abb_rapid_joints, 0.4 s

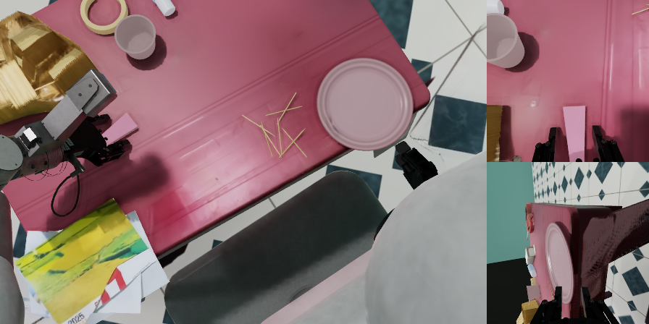R joints -43 8 -13 -67 105 -14 45, 154 -233 23, 92 -6 -39, -39 3 -92, 25. L joints -37 23 65 -37 -6 -8 -49, 436 134 15, 6 -58 -82, -99 -10 0, 46. Camera 118 89 1017, 16 -10 -98, -54 -84 0
T_ROB_R: MoveAbsJ [-43.1,8.3,-13.2,-67.3,105.5,-14.2,45.0], vmax, fine, tool0;
T_ROB_R: g_MoveTo 24.6;
T_ROB_L: MoveAbsJ [-36.9,23.1,64.6,-37.4,-5.9,-7.9,-49.0], vmax, fine, tool0;
T_ROB_L: g_MoveTo 45.7;

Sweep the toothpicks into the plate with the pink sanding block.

T_ROB_R: MoveAbsJ [-39.3,7.3,-13.3,-60.0,105.9,-13.1,51.0], vmax, fine, tool0;
T_ROB_R: g_MoveTo 24.4;
T_ROB_L: MoveAbsJ [-36.7,23.2,64.6,-37.4,-5.9,-7.8,-48.9], vmax, fine, tool0;
T_ROB_L: g_MoveTo 45.4;
